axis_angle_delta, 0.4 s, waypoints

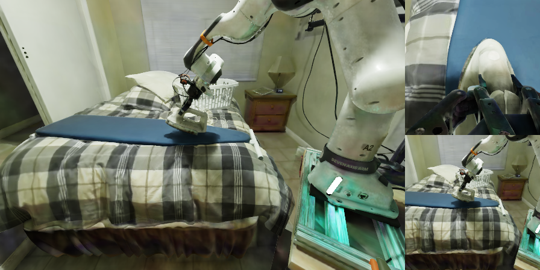R 723 -71 190, 47 35 -81, 60 -80 0, 32. Camera 150 585 493, 48 -74 -46, -84 -55 1

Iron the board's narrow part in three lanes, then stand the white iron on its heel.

position: 0.4 0.1 -0.2; rotation: -0.18 0.79 0.59 0.8; gripper: 0.0
